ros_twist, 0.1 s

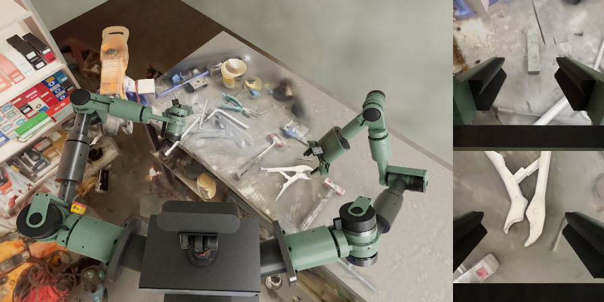R 350 -382 82, -7 33 -94, 97 23 0, 73. L 576 171 78, 57 18 -80, 30 -95 0, 52. Camera -161 -46 1072, 49 0 -87, 3 -100 2

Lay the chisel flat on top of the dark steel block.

right_twist: {linear: {x: 0.000, y: 0.000, z: 0.000}, angular: {x: 0.00, y: 0.00, z: 0.00}}
right_gripper: {position: 0.075}
left_twist: {linear: {x: 0.038, y: 0.006, z: 0.002}, angular: {x: 0.05, y: -0.09, z: 0.04}}
left_gripper: {position: 0.051}
